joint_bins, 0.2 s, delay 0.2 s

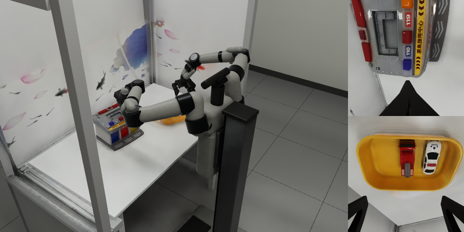R joints -82 68 -79 -94 -34 -43 -53, 470 -300 207, 19 -8 -98, 37 93 0, 89. L joints -71 46 -61 -112 -9 52 -62, 574 114 265, 42 -3 -91, -91 5 -42, 0. Torso joints 589. Base. Camera -653 1110 1264, 53 -63 -56, -76 -65 0

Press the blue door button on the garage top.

128 128 128 128 128 128 128 252 128 128 128 128 128 128 128 0 128 133 130 128
